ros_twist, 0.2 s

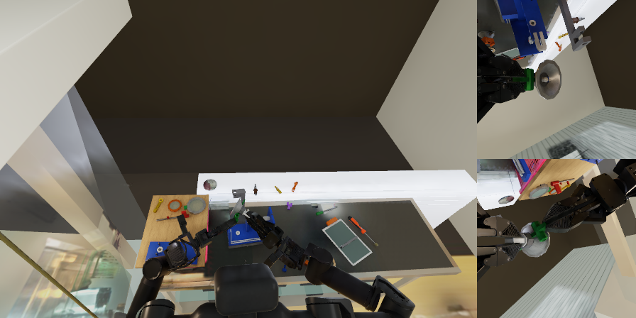R 434 -55 269, 69 71 17, 19 -40 89, 10. L 401 16 271, 50 -87 0, -26 -15 95, 8. Camera -85 24 1179, 68 -4 -73, -3 -100 2

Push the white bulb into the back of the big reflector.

right_twist: {linear: {x: 0.002, y: 0.002, z: 0.001}, angular: {x: 0.33, y: 0.52, z: 0.18}}
right_gripper: {position: 0.000}
left_twist: {linear: {x: 0.006, y: 0.005, z: 0.000}, angular: {x: 0.00, y: 0.00, z: 0.02}}
left_gripper: {position: 0.000}
